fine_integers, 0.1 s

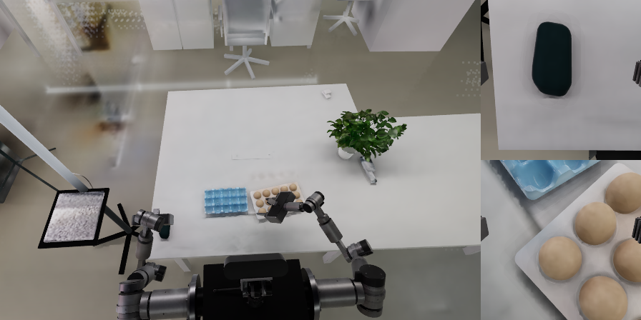R 461 -109 101, 37 53 -76, 82 -58 0, 90. L 388 400 143, 28 1 -96, -1 -100 -1, 92. Camera -96 46 1393, 55 -3 -83, -6 -100 0
46071,-10936,10089,-23761,-12323,-8815,9024,38834,39981,14276,-31018,245,-4372,9200

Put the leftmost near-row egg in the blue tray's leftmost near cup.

45818,-11165,8623,-23857,-12199,-8713,7808,38932,39783,14276,-31030,259,-4373,9200
